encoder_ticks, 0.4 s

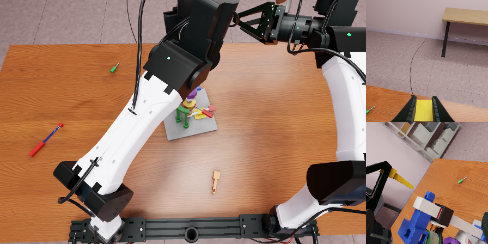R joints -2 107 114 -38 -64 21, 464 -118 412, 42 88 -23, 51 -44 -74, 91. L joints -39 112 127 -37 -47 -18, 477 23 443, 95 17 -26, 18 -98 3, 14. Camera 58 35 795, 37 -1 -93, -2 -100 1
2029,3268,3345,1613,1325,2290,91,1608,3328,3493,1624,1515,1839,14

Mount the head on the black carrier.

2029,3272,3337,1609,1303,2291,91,1598,3330,3441,1647,1491,1829,0
